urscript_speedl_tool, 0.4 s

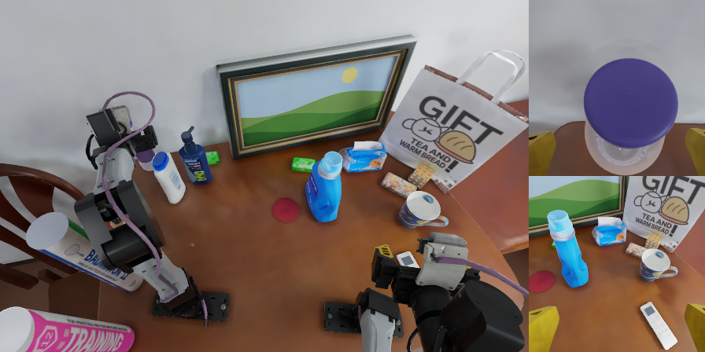R 274 502 146, 22 47 86, 98 -12 -19, 94. L -400 666 553, -23 61 76, 96 -1 29, 94. Camera 840, 0 85 53, 100 -1 0

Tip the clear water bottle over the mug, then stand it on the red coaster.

speedl(in_tool([0.002, 0.000, 0.000, 0.00, 0.01, 0.00]), a=5) # right
rq_move(0) # right
speedl(in_tool([-0.008, 0.001, 0.022, 0.00, 0.00, 0.00]), a=5) # left
rq_move(0) # left
